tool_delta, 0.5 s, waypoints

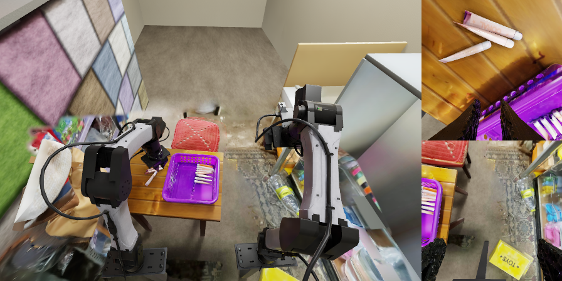R 236 503 413, -2 90 43, 100 1 4, 94. L -217 727 455, -1 100 -4, 72 3 70, 23. Camera 810, 1 76 64, 100 -1 0

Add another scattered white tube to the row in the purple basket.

R500500500 L518481494499503610501
